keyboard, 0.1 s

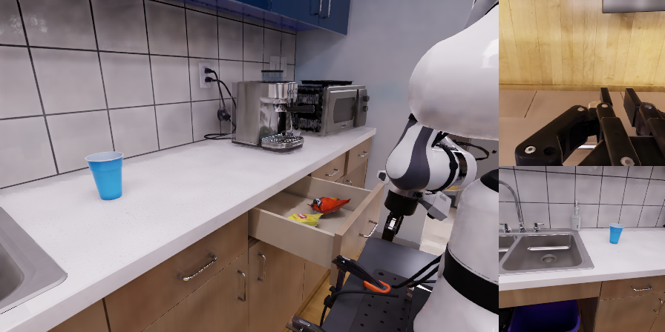R 388 454 676, -11 99 5, -60 -3 -80, 20. Camera 508, 0 31 95, 100 0 0

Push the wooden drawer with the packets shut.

> r1 x1
